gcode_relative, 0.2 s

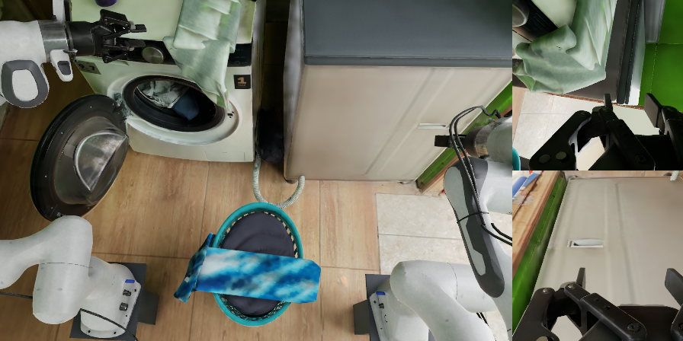R 356 -508 812, 50 0 -86, -1 100 0, 88. L 525 299 970, 44 -83 -35, 16 -31 94, 42. Camera -146 -19 1693, 41 2 -91, 5 -100 0

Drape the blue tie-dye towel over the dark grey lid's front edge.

T1 G91 G1 X14.7 Y30.7 Z1.0 A-2.6 B3.9 C2.6 S87.6
T2 G91 G1 X0.7 Y0.2 Z-0.4 A0.2 B-0.1 C0.2 S41.8
